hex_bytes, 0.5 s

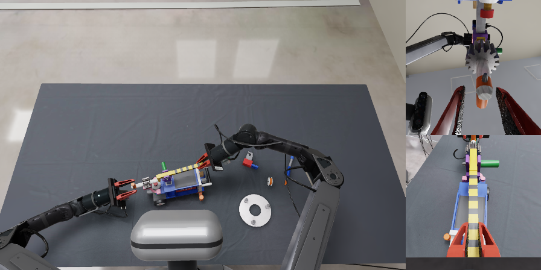R 3 977 362, -68 71 -20, -29 -1 96, 14. L -245 1004 286, 92 -29 26, -27 0 96, 34. Camera 1208, 2 89 45, 100 -2 0

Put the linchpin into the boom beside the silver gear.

800800800800800800FFF73A76474C8A07EA88CA2A
